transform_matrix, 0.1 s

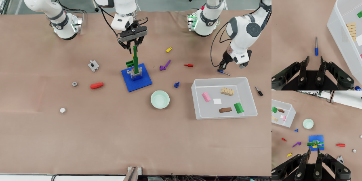R 373 7 299, 24 8 -97, 34 -94 0, 27. L 344 577 46, 1 0 -100, 89 -46 1, 44. Camera 871 50 1022, -35 -4 -94, 0 100 -4
right matrix: 0.910 0.342 0.236 0.373 0.332 -0.940 0.083 0.007 0.250 0.003 -0.968 0.299; gripper: 0.027
left matrix: 0.459 0.889 0.012 0.344 0.889 -0.459 0.005 0.577 0.010 0.008 -1.000 0.046; gripper: 0.044

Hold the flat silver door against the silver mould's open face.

right gripper: 0.026
left matrix: 0.463 0.886 0.007 0.355 0.886 -0.463 0.000 0.583 0.003 0.006 -1.000 0.022
